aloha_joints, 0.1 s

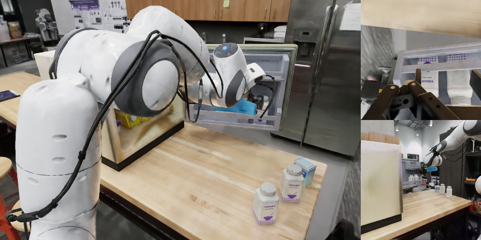R joints -43 13 33 -112 -9 162 -2, 728 -140 240, 62 -9 -78, 8 100 -5, 67. Camera -130 -322 622, 78 44 -44, 47 -88 -4
[-0.746, 0.218, 0.569, -1.959, -0.161, 2.835, -0.031, 0.76]

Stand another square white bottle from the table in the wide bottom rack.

[-0.721, 0.088, 0.501, -2.110, -0.236, 2.888, 0.174, 0.76]
